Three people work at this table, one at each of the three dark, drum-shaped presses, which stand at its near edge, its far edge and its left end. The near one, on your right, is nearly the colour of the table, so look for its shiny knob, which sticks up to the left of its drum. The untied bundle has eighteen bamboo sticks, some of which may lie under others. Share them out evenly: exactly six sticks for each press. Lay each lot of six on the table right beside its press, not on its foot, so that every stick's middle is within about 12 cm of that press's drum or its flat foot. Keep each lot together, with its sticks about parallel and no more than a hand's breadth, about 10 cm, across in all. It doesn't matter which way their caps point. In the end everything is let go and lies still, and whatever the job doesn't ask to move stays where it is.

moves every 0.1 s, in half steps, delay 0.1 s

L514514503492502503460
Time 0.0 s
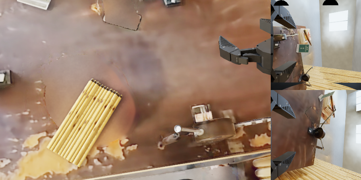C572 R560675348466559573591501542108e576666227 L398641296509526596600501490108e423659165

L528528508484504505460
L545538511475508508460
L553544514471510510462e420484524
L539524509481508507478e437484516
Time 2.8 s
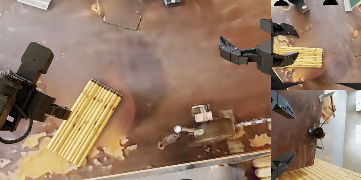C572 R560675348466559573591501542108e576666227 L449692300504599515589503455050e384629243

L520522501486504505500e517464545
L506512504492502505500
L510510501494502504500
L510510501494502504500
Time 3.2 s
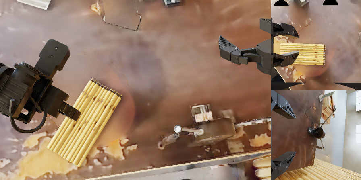C572 R560675348466559573591501542108e576666227 L453696300502600506588501453050e388626251

L512510501494502502500e508472527
L508510501494502502500e506466525
L502508504496502504500
L508510501494502504500
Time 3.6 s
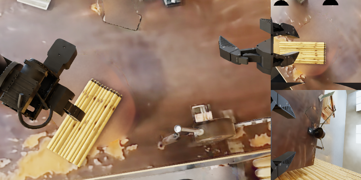C572 R560675348466559573591501542108e576666227 L455699300500600501587500452050e390622255

L506506498
Le501484510
Le498484506
L498500502
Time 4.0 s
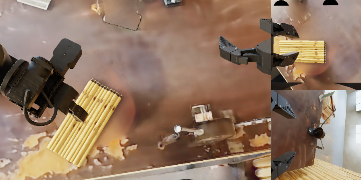C572 R560675348466559573591501542108e576666227 L456700300500600499587500451050e392621257

L498500500
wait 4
L502524506
L501550510500504500500
L502560504
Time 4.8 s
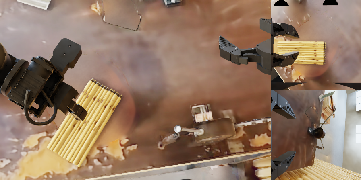C572 R560675348466559573591501542108e576666227 L456702301499600500587501450050e392621257

L504552500
L504536498
L504522498
L502514500
